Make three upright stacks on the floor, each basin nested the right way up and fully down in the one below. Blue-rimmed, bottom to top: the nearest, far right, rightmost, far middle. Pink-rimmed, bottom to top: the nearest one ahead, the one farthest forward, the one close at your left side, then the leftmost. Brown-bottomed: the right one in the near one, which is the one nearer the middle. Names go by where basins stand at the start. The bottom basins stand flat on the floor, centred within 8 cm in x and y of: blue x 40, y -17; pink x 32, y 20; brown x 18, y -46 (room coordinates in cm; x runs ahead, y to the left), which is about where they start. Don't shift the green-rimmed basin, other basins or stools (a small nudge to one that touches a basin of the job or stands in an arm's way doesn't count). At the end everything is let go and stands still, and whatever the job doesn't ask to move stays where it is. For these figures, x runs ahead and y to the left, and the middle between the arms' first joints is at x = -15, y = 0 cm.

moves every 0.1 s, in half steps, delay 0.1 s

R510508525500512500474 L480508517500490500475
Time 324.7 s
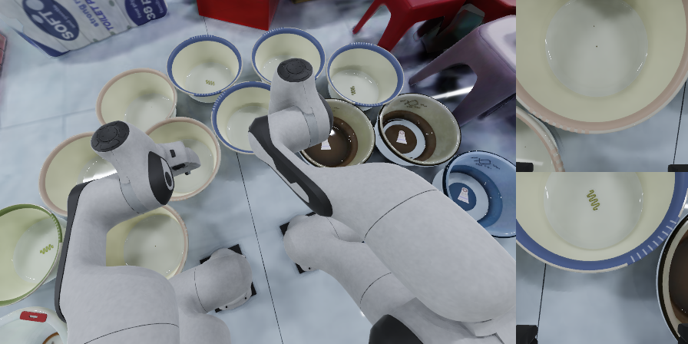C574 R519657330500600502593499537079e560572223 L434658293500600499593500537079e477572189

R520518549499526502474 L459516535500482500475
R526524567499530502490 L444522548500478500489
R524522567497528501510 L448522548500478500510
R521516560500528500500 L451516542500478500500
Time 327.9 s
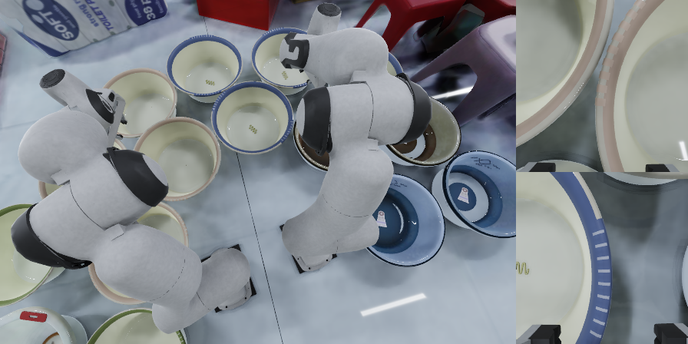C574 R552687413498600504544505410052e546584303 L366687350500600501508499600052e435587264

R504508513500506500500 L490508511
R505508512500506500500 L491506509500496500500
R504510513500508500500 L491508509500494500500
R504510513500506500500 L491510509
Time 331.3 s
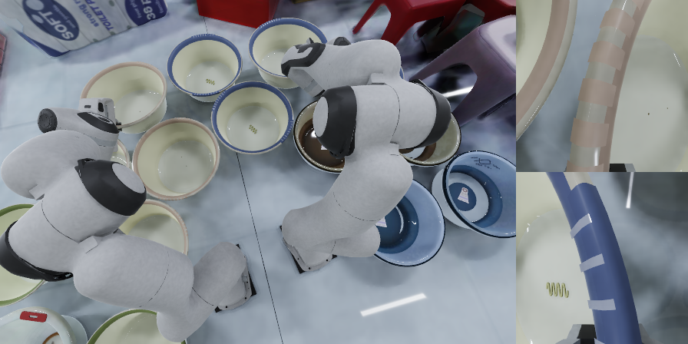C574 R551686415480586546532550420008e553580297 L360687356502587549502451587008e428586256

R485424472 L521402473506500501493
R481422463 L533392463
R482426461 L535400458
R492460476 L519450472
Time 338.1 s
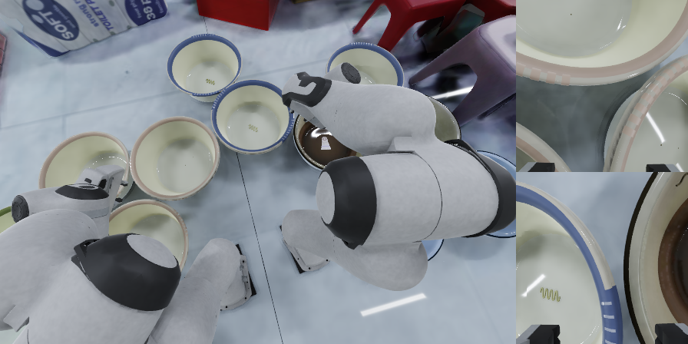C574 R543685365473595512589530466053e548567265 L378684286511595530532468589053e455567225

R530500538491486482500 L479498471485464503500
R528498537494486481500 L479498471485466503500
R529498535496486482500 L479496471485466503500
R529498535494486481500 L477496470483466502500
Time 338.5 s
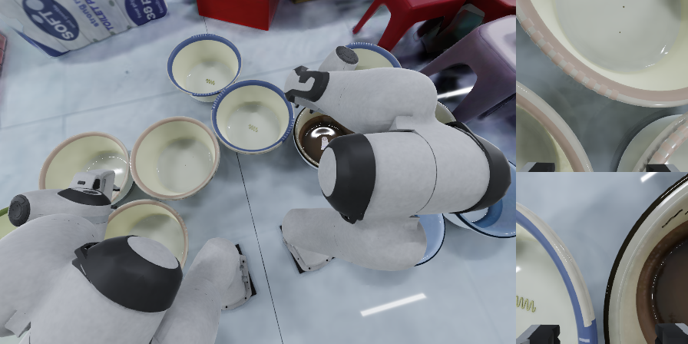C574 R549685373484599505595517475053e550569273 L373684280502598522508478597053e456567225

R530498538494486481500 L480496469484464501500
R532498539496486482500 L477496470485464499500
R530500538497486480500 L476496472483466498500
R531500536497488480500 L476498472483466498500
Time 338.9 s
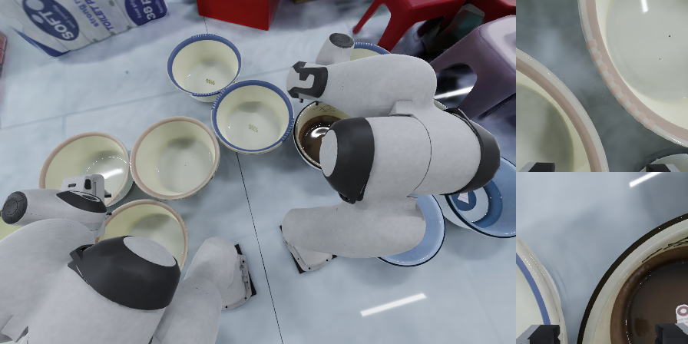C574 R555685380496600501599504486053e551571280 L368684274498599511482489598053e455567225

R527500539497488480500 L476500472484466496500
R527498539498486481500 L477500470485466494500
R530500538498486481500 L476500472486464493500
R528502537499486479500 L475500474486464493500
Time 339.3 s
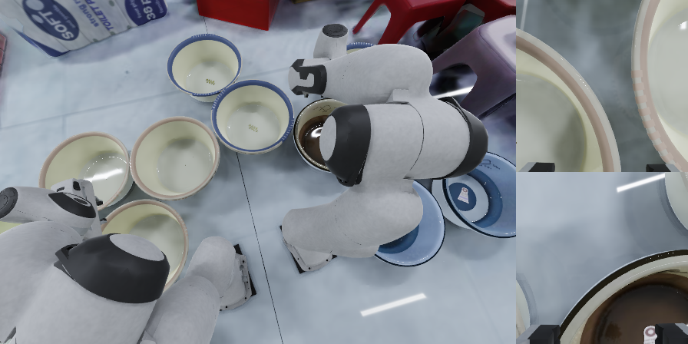C574 R561685388510600500599490497053e552574286 L363684268501600500456500590053e452567225

R528502537499486479500 L476502472486466493500
R527502539501486480500 L474502471484466492500
R530502538501486480500 L476502472487466491500
R530504538501486480500 L476504472488466489500
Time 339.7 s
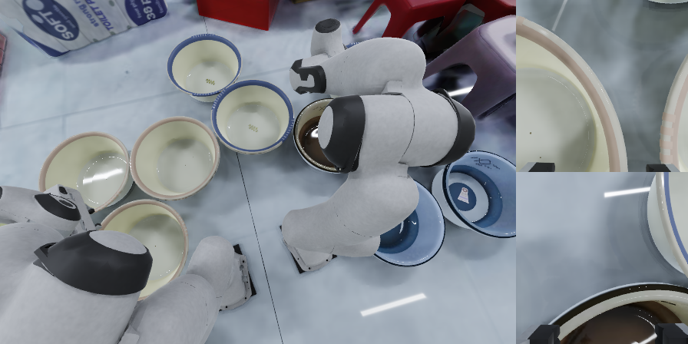C574 R567685396523597502597477508053e553577292 L358684262508599491435512575053e446569226

R527506539503486481500 L478506473490464488500
R527506539503486481500 L476506472489464487500
R529506540506486480500 L477506475490466488500
R527508539506486480500 L477506475491466486500
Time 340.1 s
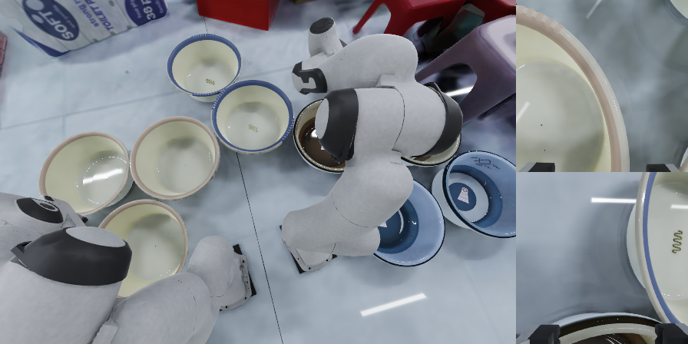C574 R573687403535593506592464518053e553580297 L353686256519597487419523554053e439571227

R515504523504492488500 L487504486495480493500
R513504518503494490500 L488504489497482492500
R516502522504492488500 L492504489497478492500
R518506525505490487500 L486504484497478489500
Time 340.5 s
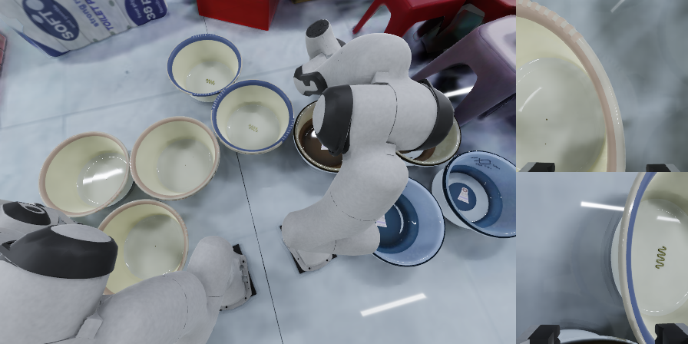C574 R577688408542590511587457523053e553582300 L351687253527595488413530539053e433573228

R510506516504496493500 L490502493498488495500
R505500512503496495500 L496500498499492497500
R505500512501496494500 L498502495500488496500
R509504514502494492500 L496504491498488495500
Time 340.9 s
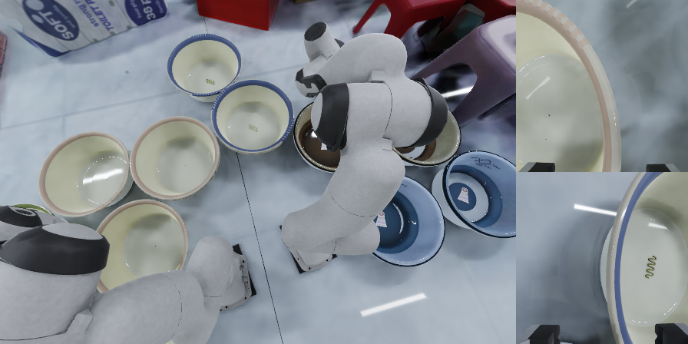C574 R578689411545588513584453526053e553584303 L349688251532594489411534531053e430575228

R509506514504496493500 L490504493498488495500
R509502514505496494500 L493502496498488495500
R507502513504494493500 L495500493501488494500
R503502511503496495500 L497500494500492496500
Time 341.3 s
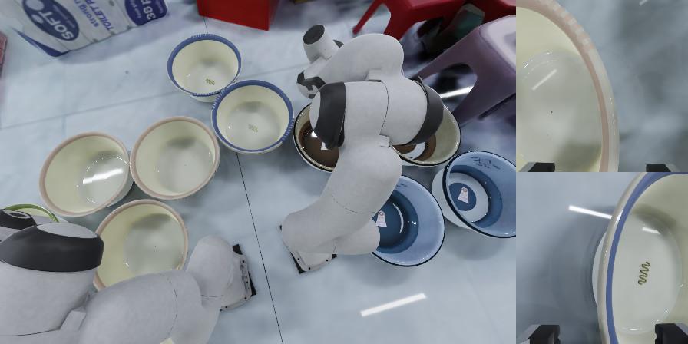C574 R580690413549586516581449529053e553585304 L348689249536593491410537523053e427576228

R500500504
R499496502 L503498504
hold
hold
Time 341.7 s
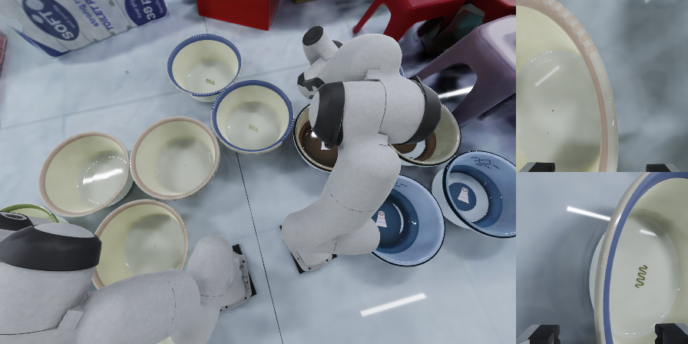C574 R580691414549585517581448529053e553586305 L347689249537592491410538522053e426576228

hold
hold
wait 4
R515526506 L507528499
R528550510 L515554497
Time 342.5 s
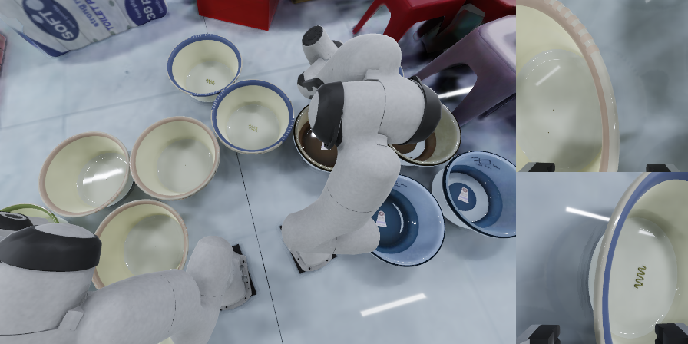C574 R581691413550585517580448528053e553587306 L348690249537592491410538522053e426577228

R536568517 L521574495
R536562518 L521570495
R528544515500500500490 L518552496501500503490
R523538512500500500490 L515544497501500503490
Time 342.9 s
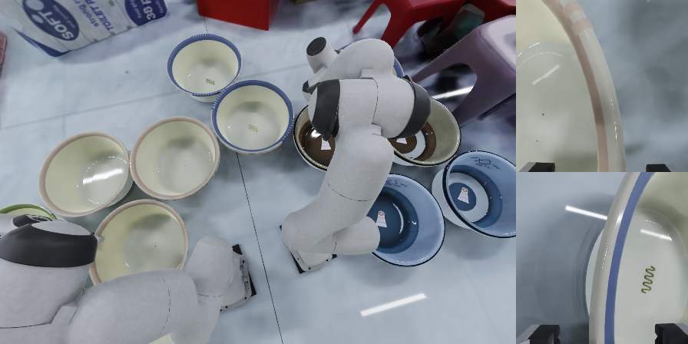C574 R588704416549585517580448528042e555593312 L353704248537592491410538522043e423579229

R517528511500500500487 L510532498500500500487
R512522508500500500489 L505524498500502500491
R506510505500500500466 L500512500500502500464
R503504504500500500478 L500506500499500502480
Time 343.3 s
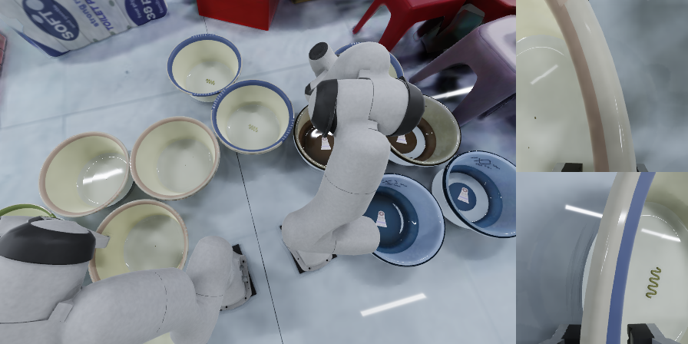C574 R591709417550585517580448529012e556596315 L355708247537592491410538522012e421580229

R503500504500500500488 L500504500500500500489
R499504502500500500493 L498504499499500502489
R499494502500500500493 L498494499499500502489
R501486503500500500493 L498486499
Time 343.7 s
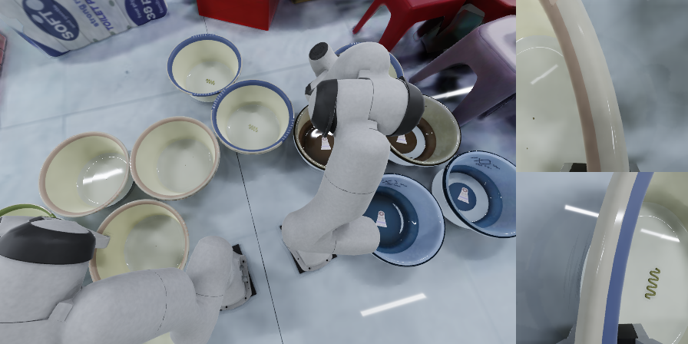C574 R591708417550585517580447529008e556595314 L355708247537592491410538522012e422579229

R499442502 L500442500497500492490
R498404499 L504404502496500482490
R490382493 L501382512496500478490
R483394489 L504390518496500478492
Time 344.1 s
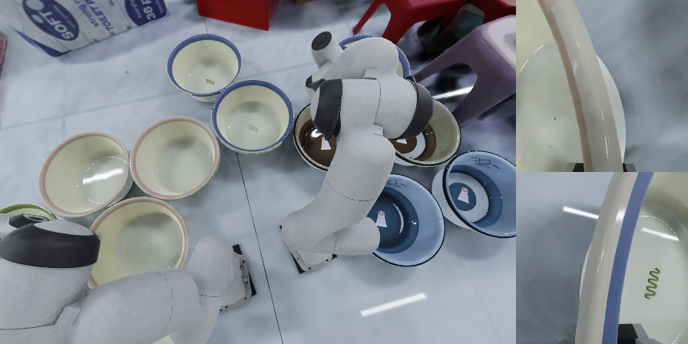C574 R590691417550585518580447528008e555589308 L355691248545589489414546521009e426577229

R473408486 L509402527497500485492
R469406486 L508400533498500495492
R458404481 L514400543
R451408477 L518406548
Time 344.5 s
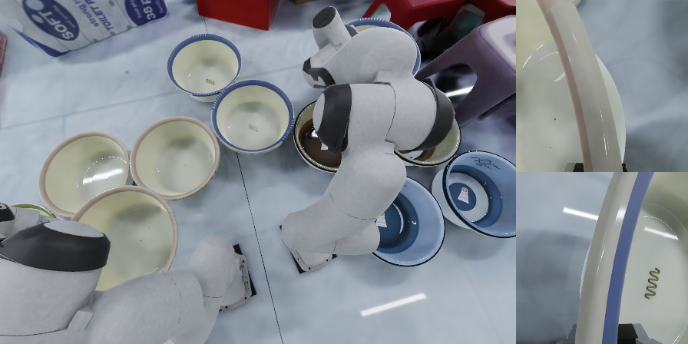C574 R584672415550585517580447528008e553581299 L357671255550585488417552521009e431574229

R470450484 L509450531
R492486494 L503484508
R508510502 L499506493
R504502505 L499502497
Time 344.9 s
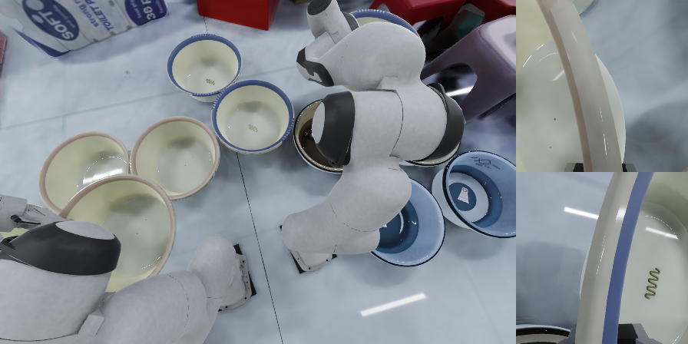C574 R580667412550585517580448528008e551577294 L358665258551585488417552520009e435573229

R499492502
R499496497
hold
hold
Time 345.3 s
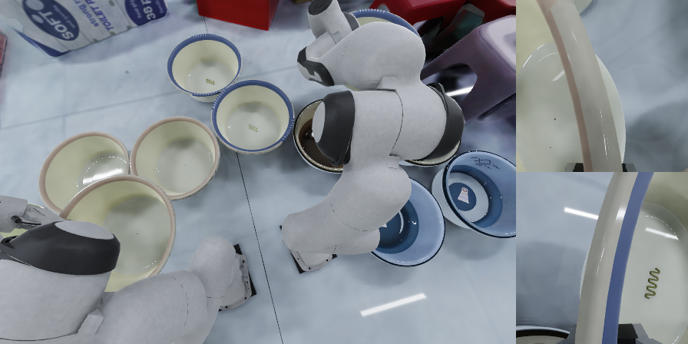C574 R580666413550585517580447529008e551577293 L358665259551585488417552520009e435573229

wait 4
R478500482501494503493 L505500521
R456498464499486502493 L513500540500502500492
R443498448500484500493 L516500556499504502492
R449498451501484498493 L514500552
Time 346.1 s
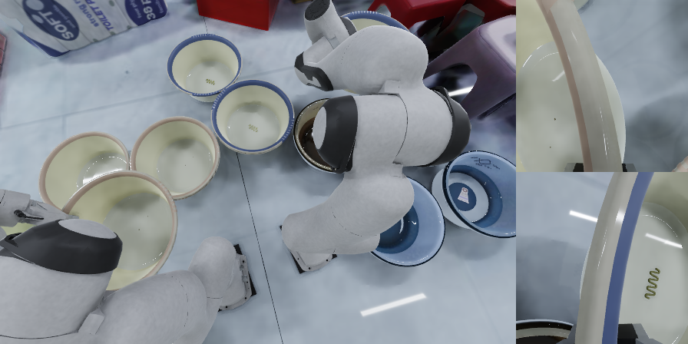C574 R572665407548586520578448535008e550575288 L360664266551585487418552522009e435573230

R453502456502484501493 L509502548500502500492
R451502455499484502493 L509504548
R451498452500484500493 L512504551500502500492
R450496454500484500493 L514500552499504502492
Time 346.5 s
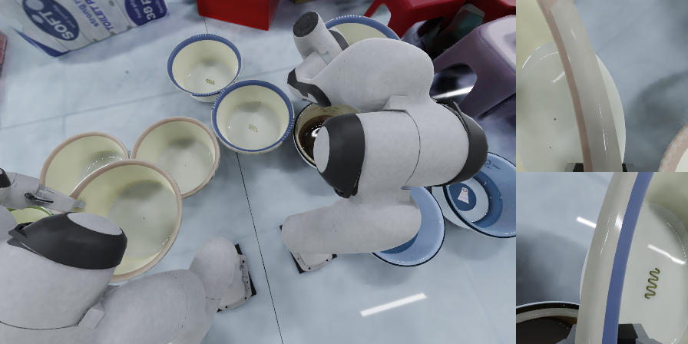C574 R562665397544586526573448544008e549570278 L363664276550585486418552524009e435573233

R450500454500484500493 L513500549
R451500455500482500493 L512502551
R451498455500482500493 L510504550500502500492
R452498453500482500493 L510502550
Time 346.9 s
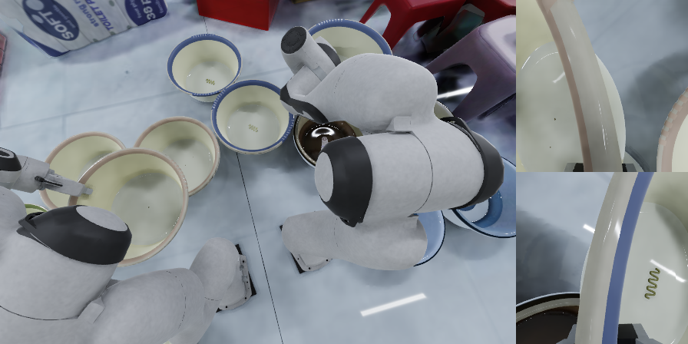C574 R551665388540586532567448553008e548568269 L366664286549586485418552525009e434574236

R452498453500482500493 L512500551500502500492
R450498454499482502493 L514500552500502500492
R452498453499482502493 L513502549500502500492
R451498455499482502493 L513502549499502502492
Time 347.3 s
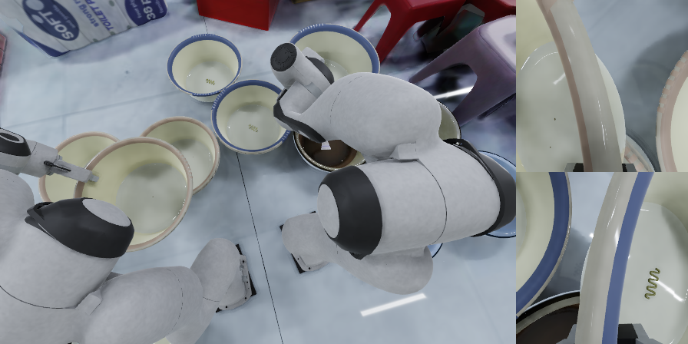C574 R541665378535586537559449562008e547566259 L369664297549586484419551527009e433576239

R450500454500482500493 L513502549499502502492
R450500454500482500493 L512502551500504500492
R450498454500482500493 L511502553
R451496455499482502493 L510502550
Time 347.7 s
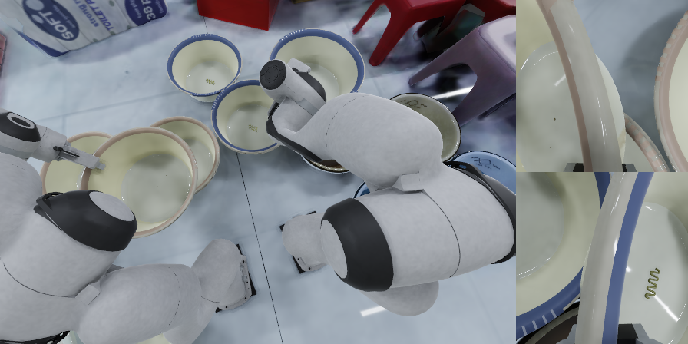C574 R530665368530586541550449570008e548566251 L372664307548586483419551529009e432577242

R450498454499480502493 L512500551499502502492
R449498455499480502493 L515500550
R450498454499480502493 L514502552500502500492
R449496455499480502493 L510506550500504500492
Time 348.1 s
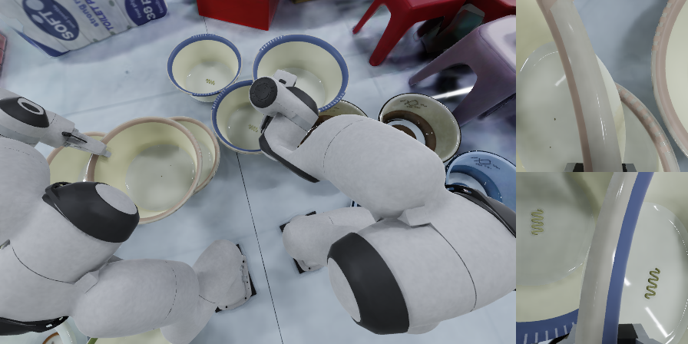C574 R519665359523586545539450577008e549566243 L375664317547587482419550531009e430580247

R449496455500480500493 L510508550
R449500455498480499493 L513510549
R448500457499478502493 L514514548498502499492
R448498457499478502493 L512518547500504500492
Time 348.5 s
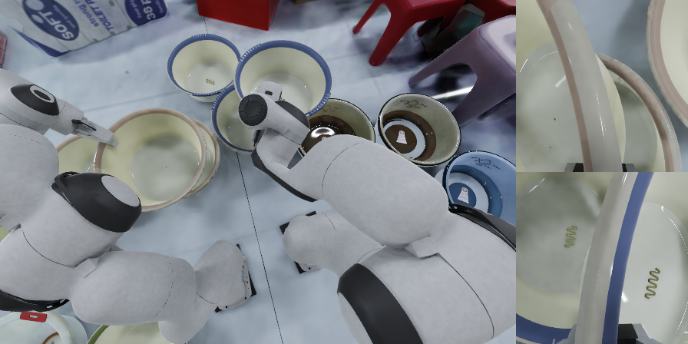C574 R508665350516586548526450582008e552567237 L378665327547586481420550533009e428583252

R448504457499478502493 L510524546
R448512457497478501493 L508528545
R453530464499478502493 L508536538499502502492
R462542469500480500493 L507540535
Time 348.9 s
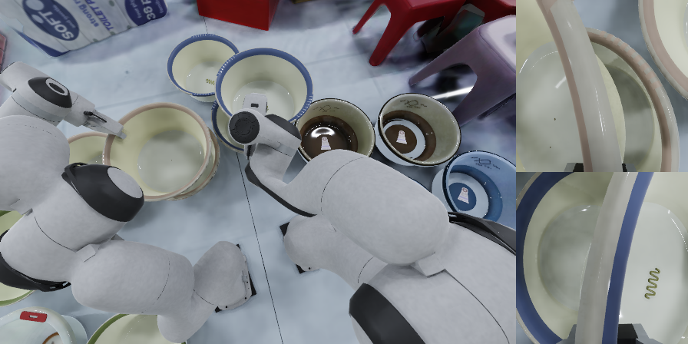C574 R498667341507587549512450586008e553567235 L381671336546586481421550534009e426588257

R477556479500480500493 L506546528499504502492
R489562487500482500493 L504548522
R506564497499484502493 L500552513500504500492
R512566499499484502493 L499552511
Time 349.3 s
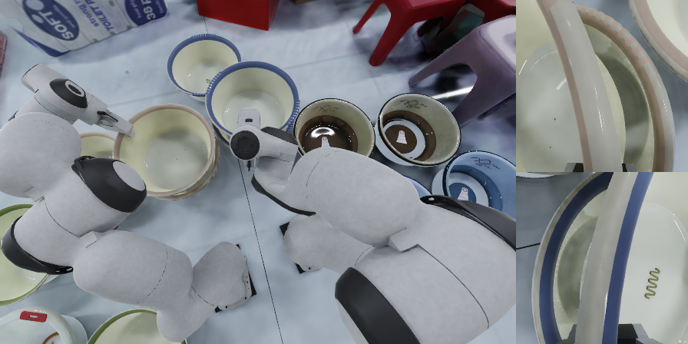C574 R495680337501587549499451587008e547567242 L382681340546586479421550536009e424592261

R509560505501490503493 L499554506
R500558504 L498558504
R492540507 L500546500
R492526507 L497532501
